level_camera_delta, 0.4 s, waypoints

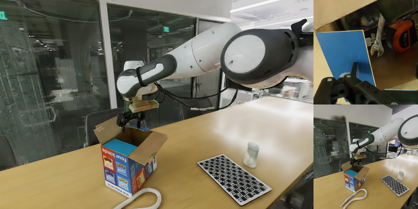R -140 353 703, -11 99 5, -75 -5 -66, 88. Camera 608, -1 30 95, 100 3 0

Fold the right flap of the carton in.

R507517493501504494500
